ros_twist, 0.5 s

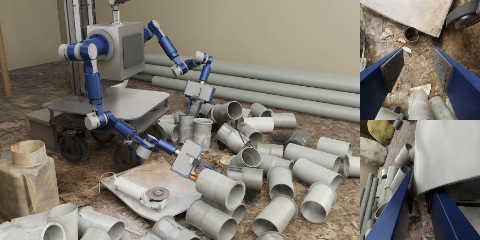R 642 -359 210, 87 19 -46, -28 -59 -76, 12. L 411 39 317, -18 -37 -91, -98 7 17, 42. Camera 999 -1733 967, -33 88 -34, 94 35 0

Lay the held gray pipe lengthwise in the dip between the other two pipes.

right_twist: {linear: {x: 0.000, y: -0.007, z: -0.004}, angular: {x: 0.03, y: 0.00, z: -0.05}}
right_gripper: {position: 0.000}
left_twist: {linear: {x: 0.000, y: 0.000, z: 0.000}, angular: {x: 0.00, y: 0.00, z: 0.00}}
left_gripper: {position: 0.043}
